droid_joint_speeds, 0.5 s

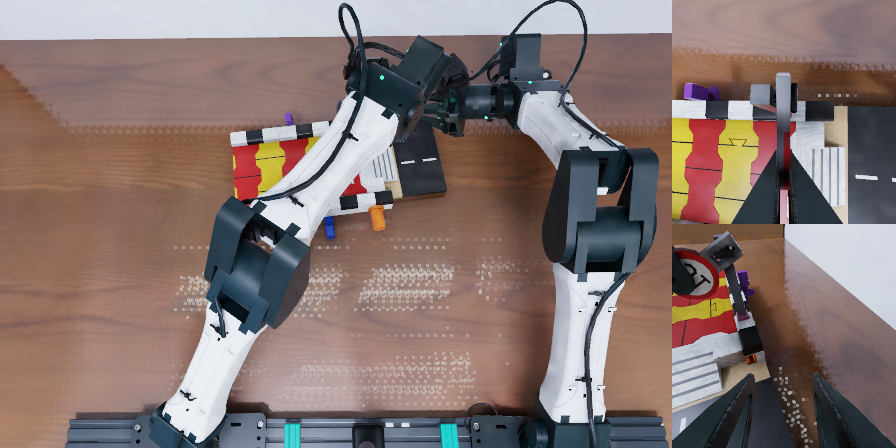R joints 2 144 110 -21 -66 -52, 550 -90 85, 23 91 -34, 97 -24 0, 40. L joints -36 139 131 -64 -26 -38, 484 10 123, 49 22 -84, 17 -97 -16, 7. Camera 54 30 794, 35 2 -93, 0 -100 -2

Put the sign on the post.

[0.00, 0.00, 0.00, 0.00, 0.00, 0.00, 0.57, 0.00, 0.00, -0.05, 0.04, 0.00, 0.00, 0.95]
